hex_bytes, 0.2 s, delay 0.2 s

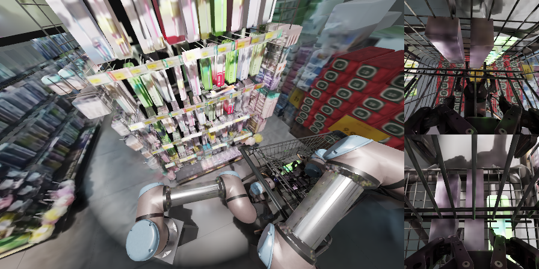R 646 1030 346, -9 100 -3, -32 0 95, 56. L 550 943 309, 94 8 32, -32 0 95, 88. Camera 1564, -10 77 63, 99 13 0

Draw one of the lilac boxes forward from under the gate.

8028007F57F88057FEF88800800800800800800002
